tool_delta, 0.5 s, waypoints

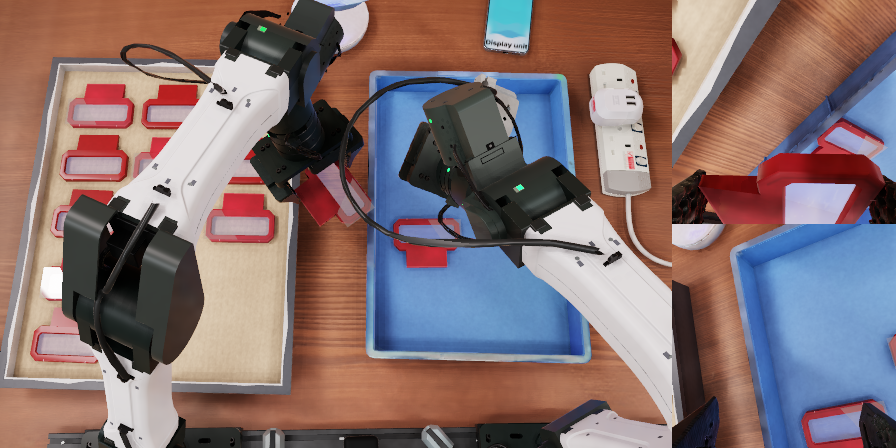R 119 717 310, -12 82 56, 92 30 -24, 66. L -27 751 297, 22 96 -15, 82 -10 56, 70. Camera 888, -1 95 30, 100 1 0

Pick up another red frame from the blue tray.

R507538529488479426501 L486443495521513579485
